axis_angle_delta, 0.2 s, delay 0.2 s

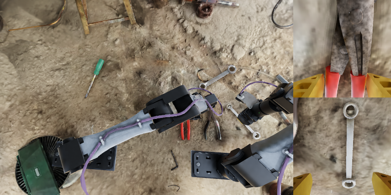R 217 -436 119, -1 1 -100, 64 -77 -1, 66. L 208 -165 17, -5 5 -100, 8 -100 -5, 43. Camera 57 2 876, 27 6 -96, 6 -100 -4

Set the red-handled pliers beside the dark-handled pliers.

right rotation: 0.55 0.55 0.62 0.1; gripper: 6.6
left position: 0.9 -1.3 0.3; rotation: -0.68 -0.71 -0.17 3.3; gripper: 0.0
